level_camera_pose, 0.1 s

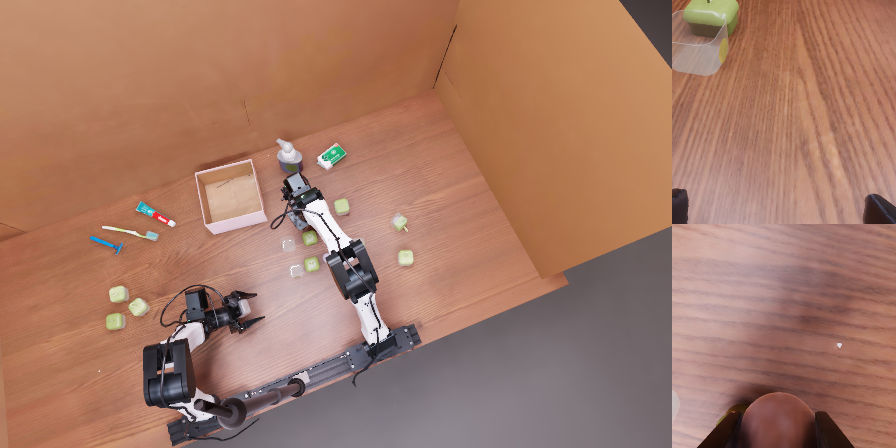R -95 1356 443, -11 99 13, 81 1 59, 27. L -241 1382 168, 84 43 32, 37 -3 -93, 69. Camera 1429, 0 95 30, 100 0 0
R476839361489599513581501559027 L440846292584543532537497407069

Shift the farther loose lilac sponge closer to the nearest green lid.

R476841361490599512581501559025 L440846292584543532537497407070
